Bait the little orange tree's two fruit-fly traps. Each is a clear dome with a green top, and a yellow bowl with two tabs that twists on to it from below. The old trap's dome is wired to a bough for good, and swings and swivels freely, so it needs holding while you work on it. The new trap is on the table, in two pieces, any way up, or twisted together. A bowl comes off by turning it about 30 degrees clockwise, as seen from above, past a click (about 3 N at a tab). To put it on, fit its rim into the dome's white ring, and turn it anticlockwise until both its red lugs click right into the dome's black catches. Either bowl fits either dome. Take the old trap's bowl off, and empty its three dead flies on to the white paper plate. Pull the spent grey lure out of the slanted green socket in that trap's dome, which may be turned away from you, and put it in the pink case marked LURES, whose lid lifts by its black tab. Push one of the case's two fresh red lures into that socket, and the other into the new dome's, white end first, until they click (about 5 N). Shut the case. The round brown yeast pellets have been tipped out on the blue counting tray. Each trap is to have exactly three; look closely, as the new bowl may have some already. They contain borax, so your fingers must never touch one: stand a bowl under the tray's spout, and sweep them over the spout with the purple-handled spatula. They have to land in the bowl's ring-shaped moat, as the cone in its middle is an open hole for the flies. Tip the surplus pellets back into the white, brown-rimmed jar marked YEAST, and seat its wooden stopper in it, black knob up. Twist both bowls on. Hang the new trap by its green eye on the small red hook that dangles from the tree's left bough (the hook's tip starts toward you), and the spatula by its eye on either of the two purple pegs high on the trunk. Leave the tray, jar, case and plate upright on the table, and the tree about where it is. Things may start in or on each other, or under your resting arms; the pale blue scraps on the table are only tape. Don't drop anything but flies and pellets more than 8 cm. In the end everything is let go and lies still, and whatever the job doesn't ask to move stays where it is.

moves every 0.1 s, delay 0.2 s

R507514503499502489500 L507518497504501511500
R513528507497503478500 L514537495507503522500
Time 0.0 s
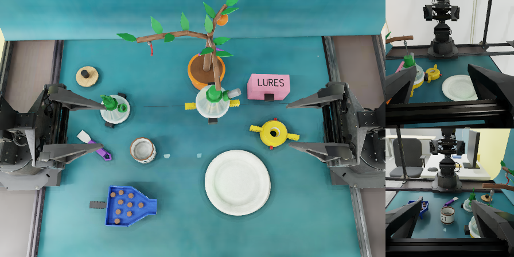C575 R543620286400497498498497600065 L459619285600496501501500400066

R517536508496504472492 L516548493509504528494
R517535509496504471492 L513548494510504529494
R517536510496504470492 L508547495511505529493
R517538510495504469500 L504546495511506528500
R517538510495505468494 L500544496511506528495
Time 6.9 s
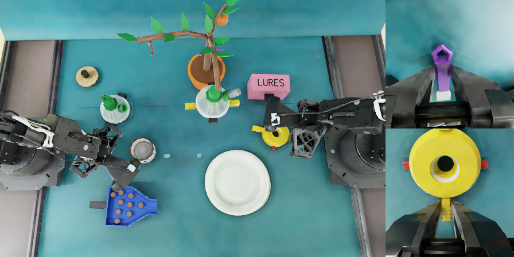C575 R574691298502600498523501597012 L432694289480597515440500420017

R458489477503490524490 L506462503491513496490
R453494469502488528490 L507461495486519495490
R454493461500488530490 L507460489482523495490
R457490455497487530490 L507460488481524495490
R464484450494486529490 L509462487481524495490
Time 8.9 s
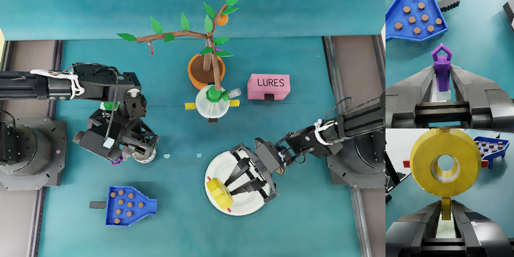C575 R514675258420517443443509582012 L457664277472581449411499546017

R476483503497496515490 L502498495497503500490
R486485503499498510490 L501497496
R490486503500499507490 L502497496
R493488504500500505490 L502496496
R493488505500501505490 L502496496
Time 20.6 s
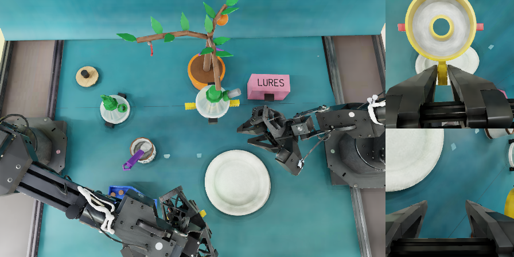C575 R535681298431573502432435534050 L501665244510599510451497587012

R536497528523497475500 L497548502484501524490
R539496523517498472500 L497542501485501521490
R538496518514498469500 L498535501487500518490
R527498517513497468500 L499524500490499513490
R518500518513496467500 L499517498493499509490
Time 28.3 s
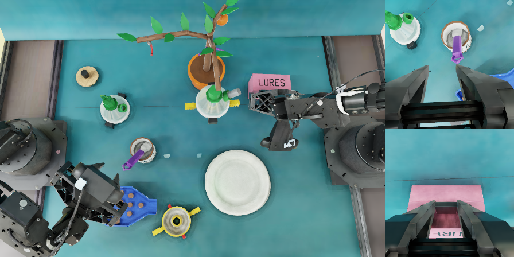C575 R555688326502590543400501504027 L453661271525570566583520447034

R498499500 L507527500501495486500
R497499500500499501490 L507517499501498491500
R496499500 L505509499502500495500
R496499500 L502505500503502498500
R497499501 L501504500503502500500
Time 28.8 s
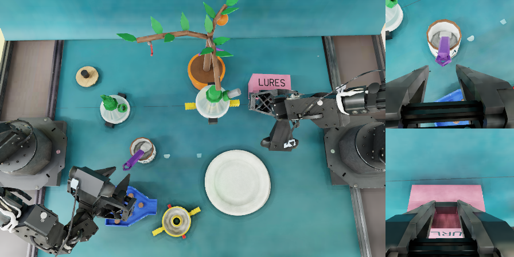C575 R555688326503590543400501504027 L456671271532565568591500457034

R497499501 L501503499
R496499501 L501503500
R497499501 L501502499
R497499500
R498499500
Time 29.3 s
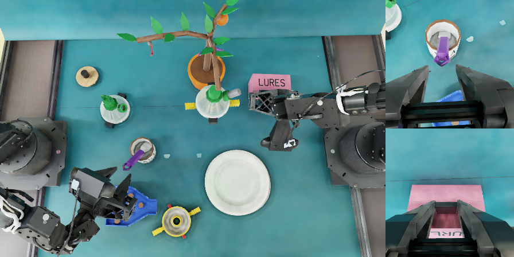C575 R555688326503590543400501504027 L456672271533564569590500457034

R497499501
R497499500
R497499501
R497499501
R497499501
R497499500
R497499500
R495491503490500502490
R493483505480500504490
R493480507474502505490
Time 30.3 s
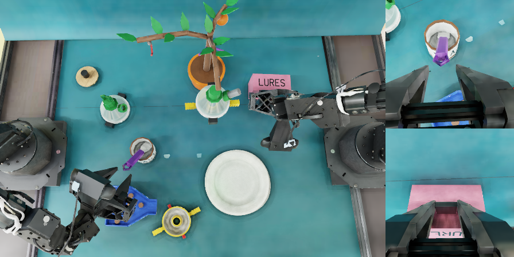C575 R556688325503592540400502502027 L457672271534564570590501456034

R492477509472503505490
R491477511472503505490
R491477513472503505490
R491479513474502505490
R492480514476502504490
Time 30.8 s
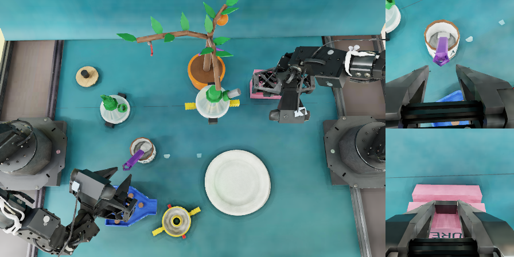C575 R557682328503600496400503503027 L457672271534564570590501456034

R492486511486501503490
R492490509495500503490
R493492506501499502514
R492492505502498503514
R492492505503498503511
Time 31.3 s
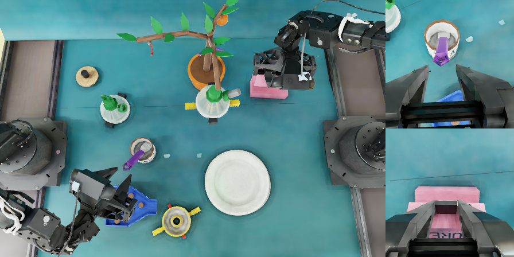C575 R557679331501596473400503505028 L457672271534564570590501456034

R492492505503499502500
R493493506518498502500
R494493506534498501500
R493493503543496501500
R492493502544494501500
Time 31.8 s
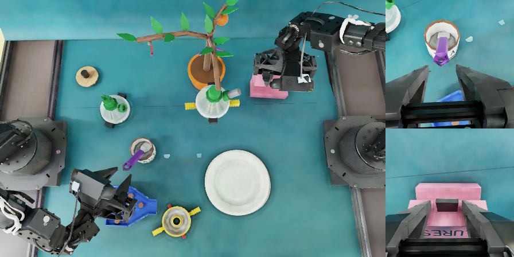C575 R557679332503599489400503508039 L457672271534564570590501456034

R492492504541494500500
R491492505539494500500
R492492505538493500500
R491493504537492499500
R491494503539492498500
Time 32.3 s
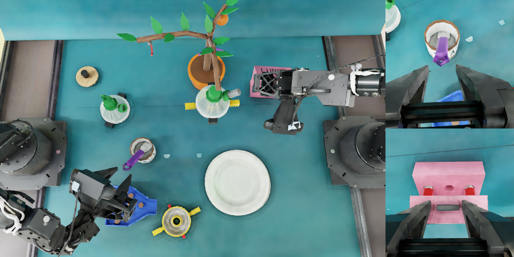C575 R557679332505588547400501510039 L457672271534564570590501456034

R491493504541493497500
R489493502528493498500
R489493500513494499500
R491494500504496501461
R492495500502497502461
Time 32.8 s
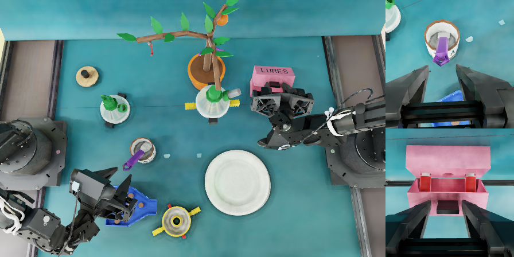C575 R557679333506559580400502506039 L456672271534564570590501456034

R493496499501497502473
R492495499501497502473
R492496499501498502473
R493492504491499503490
R492487510481499505490
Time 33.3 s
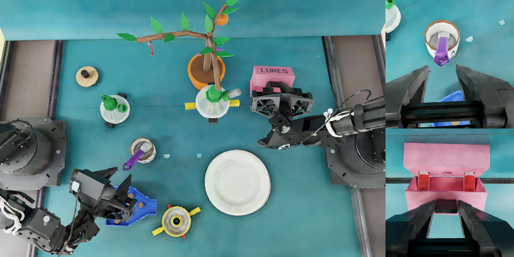C575 R557679333505559581400502505028 L456672271534564570590501456034

R494485516474501506490
R496487517473502505490
R495489517473502505490
R495490517473502506490
R495492517472503506490
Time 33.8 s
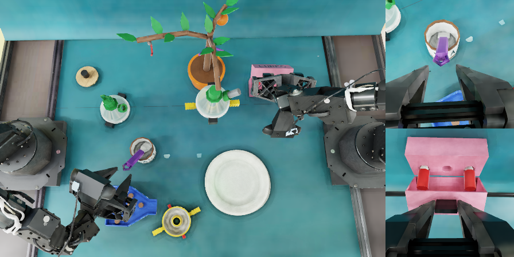C575 R556676338504583555400504501028 L456672271534564570590501456034

R496495517472504505490
R495497518472504505490
R494498518472504505490
R495500517472503504490
R496502517472503504490
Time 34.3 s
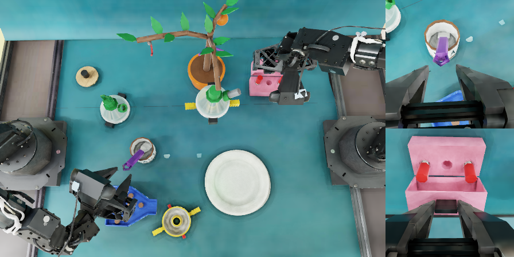C575 R556675345503599516400503502028 L456672271534564570590501456034

R496503515474503504490
R496504513477503503490
R496503508486502502490
R496502504494501502490
R495499502498500502517
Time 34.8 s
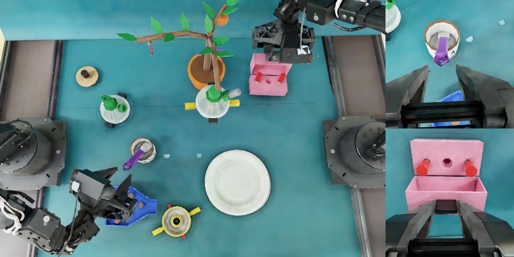C575 R557676351501598481400502504028 L456672271534564570590501456034

R496499502499500502517
R496499501500500502514
R497499500500500502500
R497498500
R498499500
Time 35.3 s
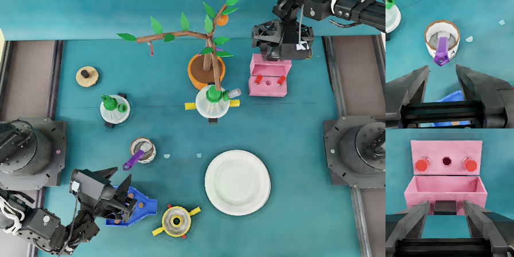C575 R556677351501598479400502504044 L456672271534564570590501456034

R498498500
R498499500
R498499500
R498499500
R499499500
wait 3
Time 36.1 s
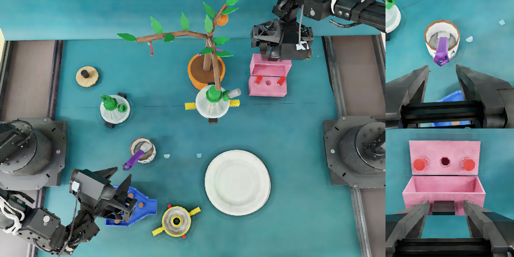C575 R556677351500598479400501503044 L456672271534564570590501456034

hold
R498482502501501500500 L504506508499502498500
R496463504503503499500 L508512516498504496500
R489465485510509498500 L511516521498504496505
R482476463515514496500 L511516523498504497505
R478487444518516498500 L508513518499503498500
R480491438519517501500 L506511513
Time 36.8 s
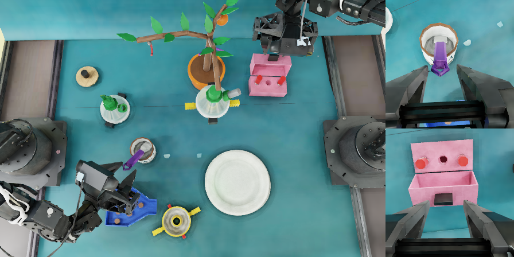C575 R553667347501599487401503516044 L460676276540563566587496451038

R487493439518518507495 L503507508
R491494439516517511495 L501505505
R495496439512517516500 L500503503
R498499438508516520500 L500503503
R494503443503514522500 L499502503500499501462
